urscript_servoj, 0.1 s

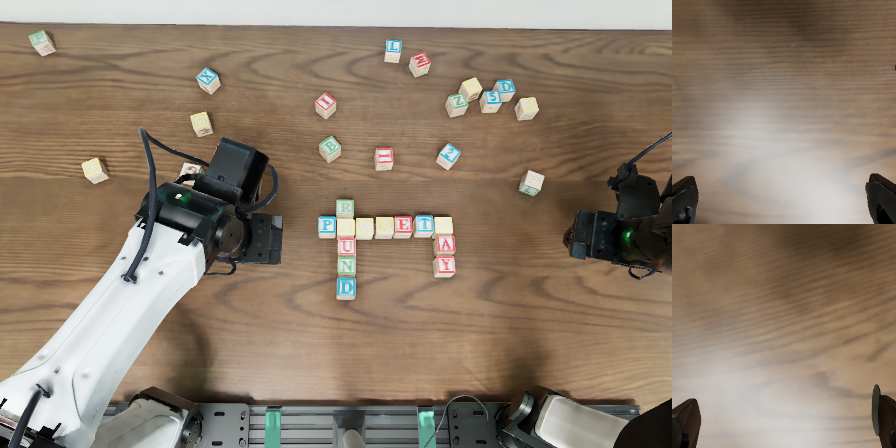R joints -28 83 58 -52 -5 -17, 264 -375 113, 24 -3 -97, -18 -98 -1, 80. L joints -21 81 58 -56 -2 -18, 264 158 118, 20 -3 -98, -5 -100 2, 80. Camera 62 34 787, 32 -2 -95, 0 -100 2
servoj([-0.4934, 1.4445, 1.0072, -0.9000, -0.0909, -0.3005]) # right
rq_move(58) # right
servoj([-0.3607, 1.4124, 1.0149, -0.9704, -0.0360, -0.3111]) # left
rq_move(58) # left

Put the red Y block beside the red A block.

rq_move(57) # right
servoj([-0.2079, 1.3139, 0.9525, -0.9504, 0.0031, -0.0820]) # left
rq_move(57) # left
